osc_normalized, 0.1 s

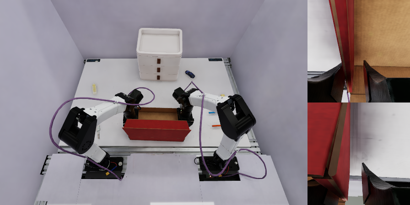R 202 -141 19, -12 1 -99, 1 -100 -1, 30. L 195 164 38, 1 0 -100, 1 -100 0, 29. Camera -117 27 853, 51 1 -86, 0 -100 -2

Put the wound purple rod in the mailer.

[-0.009, 0.003, 0.105, -0.005, 0.009, 0.001, 0.28, -0.006, 0.014, 0.103, 0.004, 0.006, 0.000, 0.28]
